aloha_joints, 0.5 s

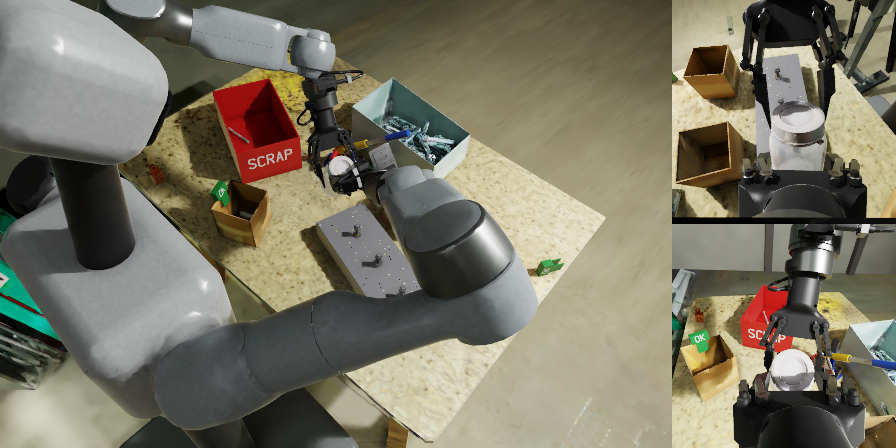R joints 74 57 -121 109 100 6 -20, 494 47 260, 25 77 -58, 97 -23 11, 62. L joints 124 61 -77 -77 -60 -3 65, 506 75 202, -18 -49 -86, -92 38 -3, 70. Camera -48 -480 1045, 43 44 -79, 71 -70 0
[2.161, 1.057, -1.342, -1.341, -1.043, -0.055, 1.139, 0.78, 1.285, 0.989, -2.106, 1.898, 1.742, 0.101, -0.350, 0.69]

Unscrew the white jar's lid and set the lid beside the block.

[2.161, 1.057, -1.342, -1.341, -1.044, -0.055, 1.139, 0.32, 1.226, 1.058, -2.096, 1.695, 1.486, 0.290, -0.613, 0.24]
